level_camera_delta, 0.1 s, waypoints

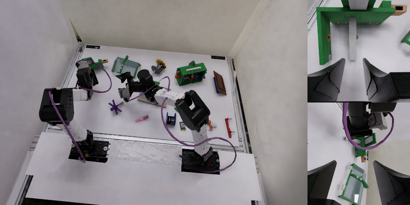R -182 747 513, -98 16 13, -7 -86 50, 78. L -389 848 622, -25 41 88, 96 -2 29, 39. Camera 922, 2 88 47, 100 -2 0

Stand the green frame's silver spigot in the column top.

R502503500500500499501 L494505505501500501501
